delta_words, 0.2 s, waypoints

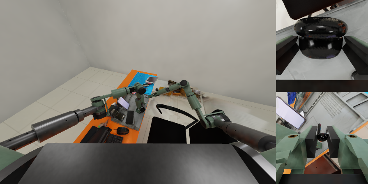R 126 629 524, -73 67 14, 63 58 51, 16. L 35 745 427, 13 98 -12, -64 -1 -77, 68. Base. Camera 753, 0 73 69, 100 1 0

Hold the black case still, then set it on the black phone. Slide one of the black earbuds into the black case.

R right 0 close 7 L left 2 away 1 close 1
